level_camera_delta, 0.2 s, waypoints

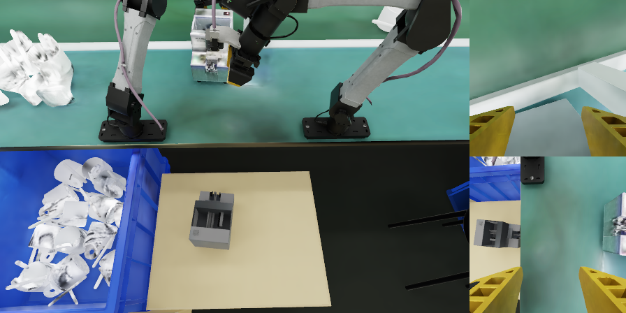R -8 498 504, -48 87 -5, -2 5 100, 56. L -58 597 871, 33 94 -3, 93 -33 -15, 65. Camera 691, 0 89 46, 100 0 0

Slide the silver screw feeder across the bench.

R463482507505516497499 L499543489488494508501
